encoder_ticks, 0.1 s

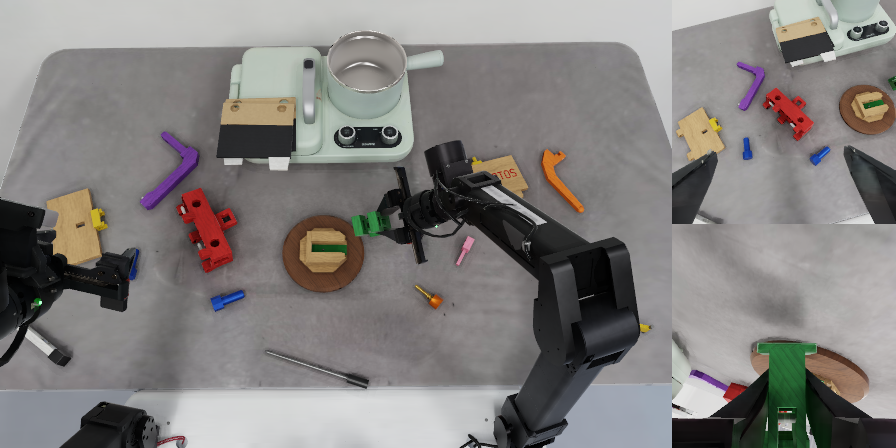R joints 14 105 68 -29 -37 95, 363 -96 57, 13 63 -76, -93 -20 -32, 21. L joints -12 57 96 -85 0 3, 199 267 355, 68 -12 -73, -22 -97 -5, 91. Camera -12 -12 873, 42 -1 -91, -1 -100 0
2211,3248,2827,1720,1622,3125,21,1913,2695,3145,1084,2053,2081,91

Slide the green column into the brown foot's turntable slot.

2189,3247,2780,1766,1464,3258,0,1913,2695,3145,1084,2053,2081,91
